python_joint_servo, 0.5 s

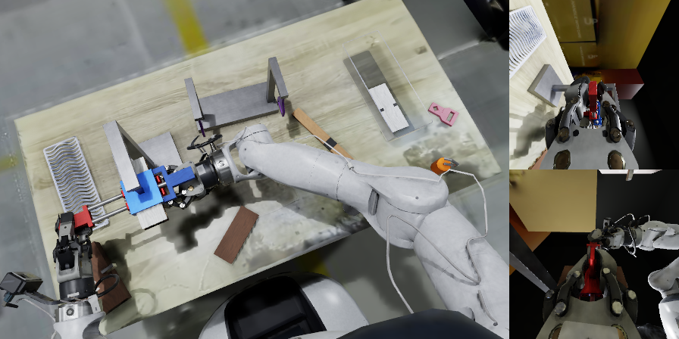R joints -33 -75 12 -51 119 44 37, 437 122 158, 0 100 2, -100 0 -3, 13. L joints 107 -78 -93 -115 -11 -2 -8, 445 259 208, 98 -17 0, 0 -4 100, 13. Camera 219 -15 908, 24 -11 -96, -40 -91 0
right.servo_j([-0.574, -1.312, 0.204, -0.886, 2.079, 0.774, 0.646])
right.gripper.move(0.013)
left.servo_j([1.874, -1.358, -1.615, -2.007, -0.195, -0.036, -0.137])
left.gripper.move(0.013)

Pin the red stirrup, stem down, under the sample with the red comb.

right.servo_j([-0.574, -1.312, 0.204, -0.887, 2.080, 0.774, 0.648])
right.gripper.move(0.000)
left.servo_j([1.864, -1.407, -1.524, -2.022, -0.117, -0.022, -0.078])
left.gripper.move(0.000)
